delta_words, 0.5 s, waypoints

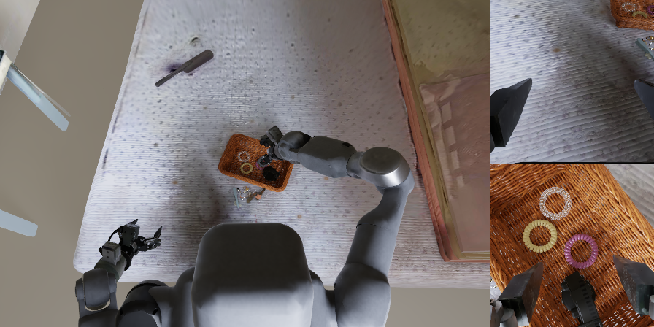R 78 1260 649, -27 91 31, 75 0 66, 67. L -327 1128 330, 22 60 77, 96 -1 -27, 88. Camera 1380, 0 90 44, 100 0 0

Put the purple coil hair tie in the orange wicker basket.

R right 7 up 39 near 41 tipaway 0 open 1
